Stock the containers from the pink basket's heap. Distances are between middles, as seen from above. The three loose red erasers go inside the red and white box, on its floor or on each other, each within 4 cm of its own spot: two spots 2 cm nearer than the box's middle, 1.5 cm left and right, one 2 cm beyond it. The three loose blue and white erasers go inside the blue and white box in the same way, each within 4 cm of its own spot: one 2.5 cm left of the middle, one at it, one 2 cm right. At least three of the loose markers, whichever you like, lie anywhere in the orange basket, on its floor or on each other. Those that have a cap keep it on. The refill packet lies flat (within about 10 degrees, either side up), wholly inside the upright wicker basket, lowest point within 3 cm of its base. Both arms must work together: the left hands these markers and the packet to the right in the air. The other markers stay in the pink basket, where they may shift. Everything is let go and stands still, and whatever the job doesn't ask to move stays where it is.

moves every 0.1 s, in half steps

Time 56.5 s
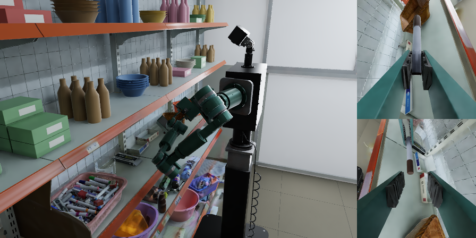C520 R491653666429552453431438536037e595659698 L478660640484553583572564473014e478640510

R499500474504498498500
R497498475505498497500
R498498486
R499498487
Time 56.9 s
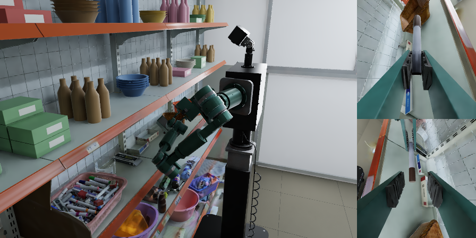C520 R490652662430554454430438534037e593659695 L478660640484553583572564473014e478640510

R499500483503500501500
R500500480
R500498482504498498500
R500500485e489498505
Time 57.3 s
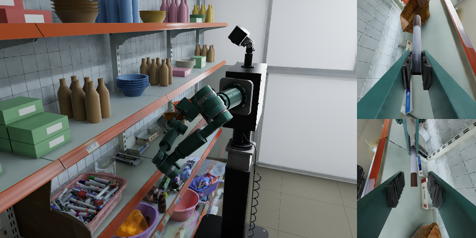C520 R490652658430555454429437532037e592659693 L478660640484553583572564473014e478640510

R499500487
R499500489503500501500
R499500489
R499498489502500499500
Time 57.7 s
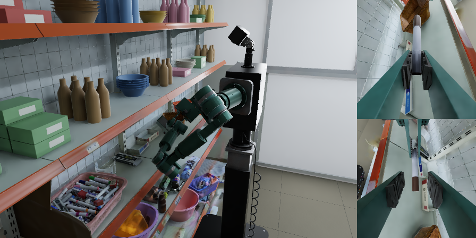C520 R490652656430556455429437531037e592659693 L478660640484553583572564473014e478640510

R499498494e492498515
R499500494502500499505e494500520
R499502494503500501505
R498500492
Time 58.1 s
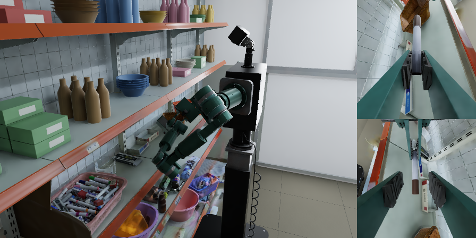C520 R490651654430556456429436531041e590659695 L478660640484553583572564473014e478640510

R499500494502498499500
R501500493e490498511
R498498492
R498500492
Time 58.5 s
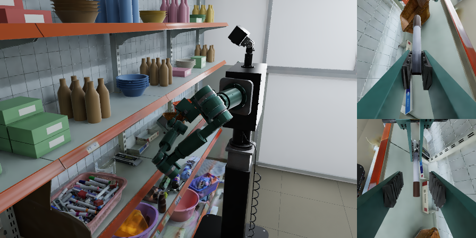C520 R490652652431557456429436529041e589658696 L478660640484553583572564473014e478640510

R500500491502500499500
R501500493e489498514
R499498494e490498520
hold
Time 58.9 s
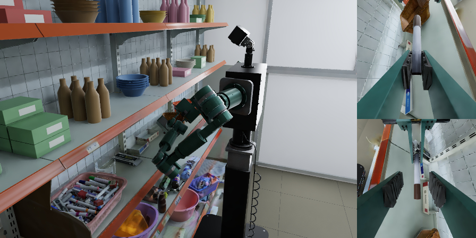C520 R490652651431558456428437529041e588658697 L478660640484553583572564473014e478640510

hold
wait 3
R492508497
R488512497502500499500
R488512497
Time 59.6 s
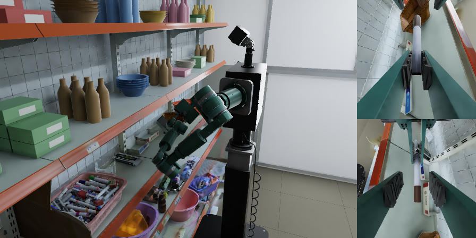C520 R488653650431558456428437529041e587658697 L478660640484553583572564473014e478640510

R488510497
R490510498e495498522
R490510498e493498528
R489510501
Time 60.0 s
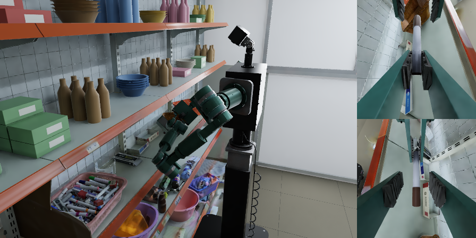C520 R486655650431558457428436529041e586658700 L478660640484553583572564473014e478640510

R491508500
R493506499
R495506498
R495506498e491496519
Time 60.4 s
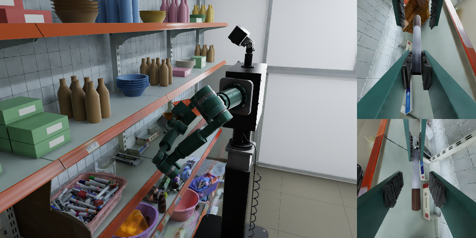C520 R484657650431558457428437529041e586658701 L478660640484553583572564473014e478640510

R495506498503500501500e491496524
R496504502
R496504500
R493504499
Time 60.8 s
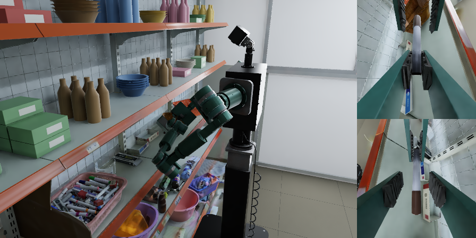C520 R483658649431558457428436528041e585657704 L478660640484553583572564473014e478640510

R493504499
R495506498e493496519
R496506500e490496522
R494506501
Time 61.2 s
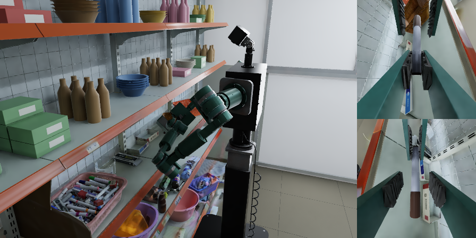C520 R482659649431558457429436528041e584657706 L478660640484553583572564473014e478640510

R493506499
R496504500
R500500500500500500460
R500500500500500500460e493498510
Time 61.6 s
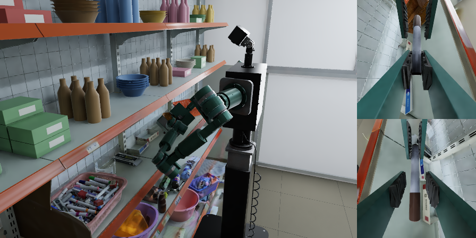C520 R481660649431558457429436528026e583657706 L478660640484553583572564473014e478640510

R500500500502500499468e494496511
R500500500502500499480
R500500500500500500486
R500500500500500500486
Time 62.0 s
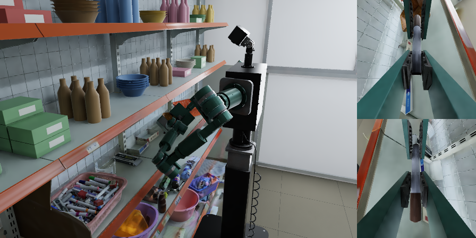C520 R481660649431559458428436528015e583656707 L478660640484553583572564473014e478640510

R500500500500500500486
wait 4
L500500500500500500519
L500498500500500500519
L500500500500500500514
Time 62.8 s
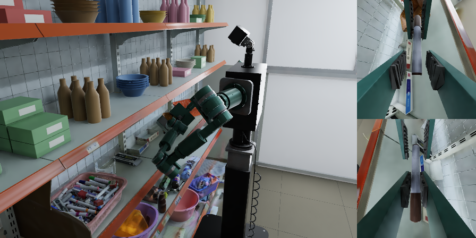C520 R481660649431559458428436528015e583656707 L478660640484553583572564473031e478640510

hold
hold
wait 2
R505500511 L499496489
R508500523 L499492478
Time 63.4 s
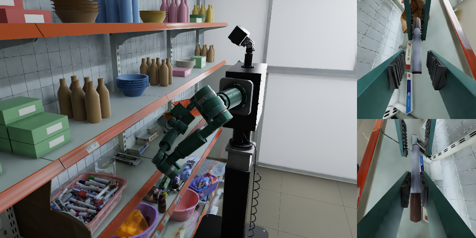C520 R482659650431559458428436528015e583656708 L479659640485552584571564473032e478640510

R510500526 L497492475
R508500527 L493494475
R506500528497502499490 L491498476499498498500
R508500527497504499490 L491500476500496496500
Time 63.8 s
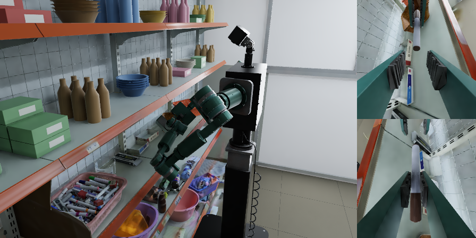C520 R484659656431559458428436529015e586656713 L477658634485553584572564473032e477639505

R508500527499504498490 L491498476
R507500525497504499490e510496526 L491498476499496498500
R507500525497504499490e512498525 L491496476499494498500
R507500530499504498490 L491496476
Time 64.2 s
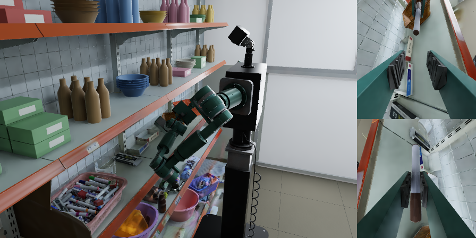C520 R485659662430559459429438532015e588656717 L475657629483553583574563475032e477640500

R506500522 L493498481501498497500
R506500522497504499490 L491500480501496497500
R507500525496504497490 L487502477500494496500
R506500526496504497490 L487502477500494496500
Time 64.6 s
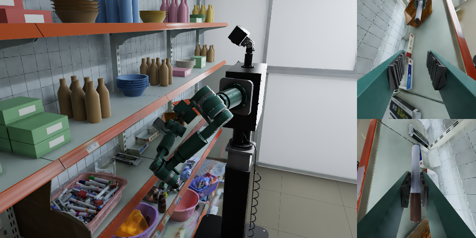C520 R486659667430559460429439535015e591656720 L473657625482553583576561478032e477640496

R506500526497506499490 L487500477501494497500
R506500528497506499490 L486500475498494496500
R506500528497504499490 L486502475498494496500
R506500528496504497490 L486502475501494497500e510506478
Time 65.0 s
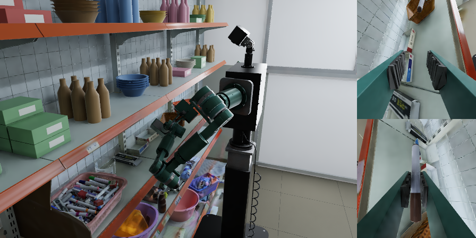C520 R488659673429559461430441539015e594655723 L470657619479554582578559481032e478640492

R506500522 L489502481
R505500520497504499490 L490500483500496496500
R505500524496506500490e518502500 L488500479500494496500
R506500528497506499490 L486500475501494497500
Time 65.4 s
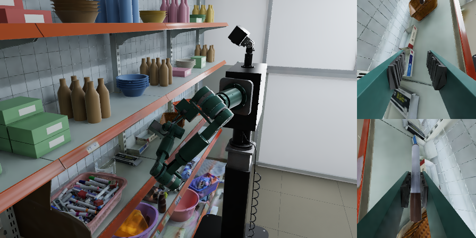C520 R489659678428558462430443543015e597655725 L468657615478554581580557484032e479641488

R508500527497504499490 L486502475500494496500
R507500525497504499490 L487502477500494496500
R506500526496506497490 L487500477501494497500
R506500528496506497490 L486500475500494496500
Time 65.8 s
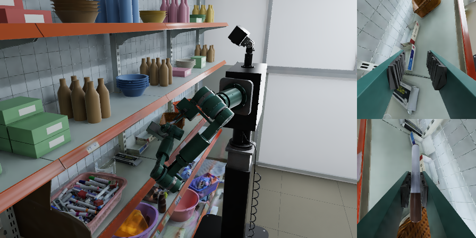C520 R490659684428558463431444547015e600655727 L465657610476554581583555488032e480641483

R506500528497504499490 L486500475500494496500
R508500527497504499490 L486502475501494497500e516508482
R508500527497506499490e515502500 L486502475501494497500e517508483
R506500526496506497490e514502496 L489502476500494496500
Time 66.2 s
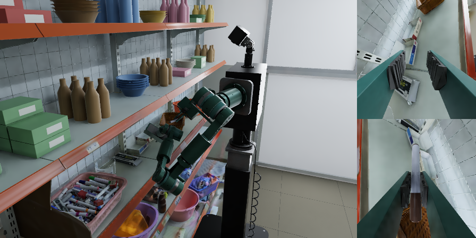C520 R492659690427558465433446551015e603654729 L462657605473554580584553492032e482641479

R507500525496506497490 L489500476500494496500
R508498527497506499490 L486500475500494496500
R506500528496506500490 L486502475500494496500
R506500526496506500490 L487502477501494497500
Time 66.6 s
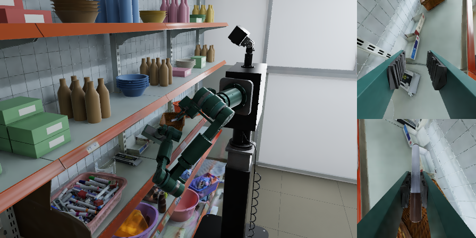C520 R493659696426558467435448555015e606654730 L459657600471555579586551496032e483640474

R507500525497504499490 L487500477501494497500
R508500527496506497490 L488500475500494496500
R508500527496506497490 L488500475500494496500
R508500527497506499490 L486502475501494497500e515506484
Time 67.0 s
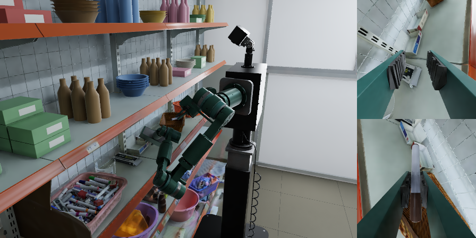C520 R495659701425558468436451559015e609653732 L456657594469555577587549500032e484640470

R506500528497506499490 L487502477501494497500e517506485
R507500525497506499490 L489502476500494496500
R508498527497506499490 L487500477500494496500
R508500527496506497490 L486500475501494497500
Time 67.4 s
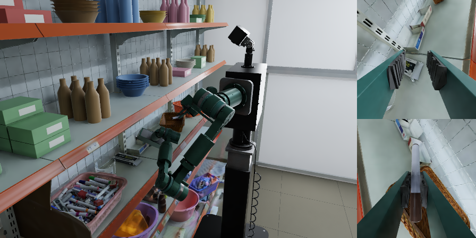C520 R497659707424559470439453563015e612652734 L453657589467556576589546504032e486640466

R508500527496506497490e510500498 L488500475501494497500
R507500525497506499490e514500496 L489500476500494496500
R507500525496508500490 L487500477500494496500
R508500527496508500490 L486502475501494497500e515502484
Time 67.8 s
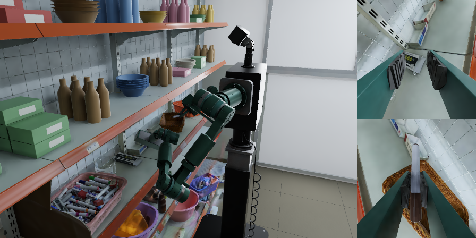C520 R498659713423558473442455568015e615652734 L450657584465556575589544509032e487638462

R508500527497506499490 L489500476501494497500e517504485
R508500527497506499490 L489500476500492496500
R508500527497506499490 L487502477500492496500
R507500525496508497490 L487502477501494497500
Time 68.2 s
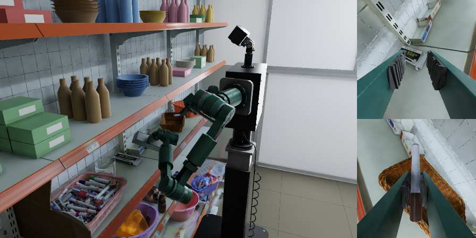C520 R500658718423558475445457571015e617651736 L448657579463557573590542513032e490638459

R507498525495508498490 L488500475501494497500
R510500526497506499490 L488500475502494495500
R510500526497508499490 L487500477503494496500
R508500527496508500490 L489500476501492497500
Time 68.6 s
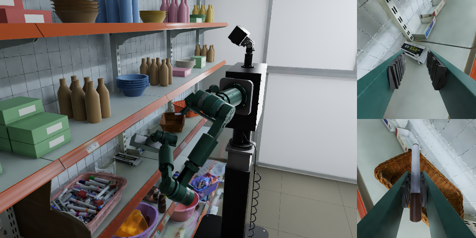C520 R502658724422558478449459576015e620650736 L446657574461557572590539518032e492637454

R508500527497506499490 L489500476500492496500
R510500526497508499490 L489500476501494497500
R510500526497508499490 L488502475501494497500
R510500526497508499490 L488502475500492496500
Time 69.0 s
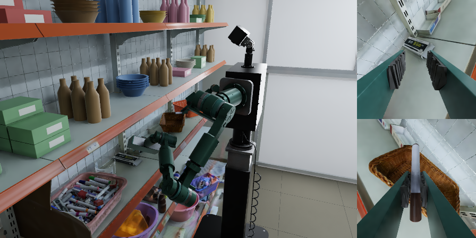C520 R504658730421558481453461579015e623649737 L443657568458557570590537523032e494636451

R507498525496508500490 L489500476501492497500
R507500525496508500490 L489500476503494496500
R510500526497508499490 L488500475503492496500
R510500526496508497490 L488500475501492497500
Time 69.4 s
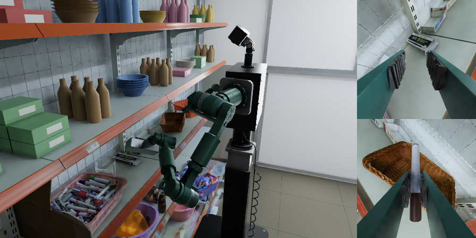C520 R506658736420558485457464583015e625649737 L440657563455558568589535529032e496634447

R508500527496508497490 L489502476500494496500
R510500526497508499490 L487500477500492496500
R510500526496508500490 L489500476501492497500e515500491
R510500526496508500490 L489500476503492496500
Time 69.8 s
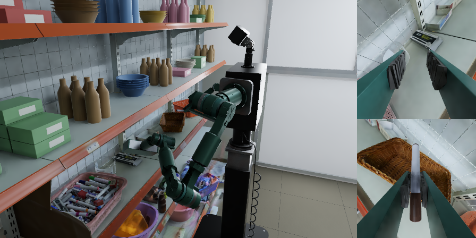C520 R508658741420559488462467586015e627648738 L437657558453558567588532534032e498633445

R510500526497508499490 L488502475503492496500
R510500526497508499490 L488500475501492497500
R510500526496508500490 L491500476501492497500
R510500526496508500490 L489500476501492497500
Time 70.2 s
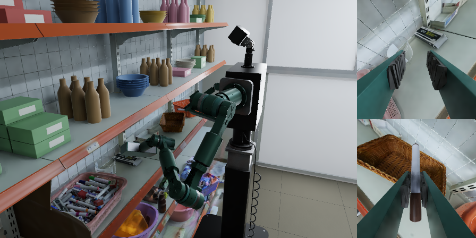C520 R510658747420559491467469589015e629648738 L435657553451558564587530540032e501633442

R507500525497510499490 L488502475500492496500
R507500525497510499490 L488500475503492496500
R510498526496508500490 L491500476503492496500
R510500526496508500490 L491502476501492497500
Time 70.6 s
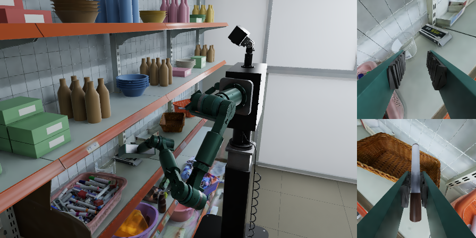C520 R512657753419559495474472592015e630647738 L433657547448559562585527545032e503631440

R510500526497508499490 L489502476501492497500
R510500526497508499490 L491500476503490496500
R510500526496510500490 L490500474503490496500
R510500526496510500490e496508486 L490500474501492497500
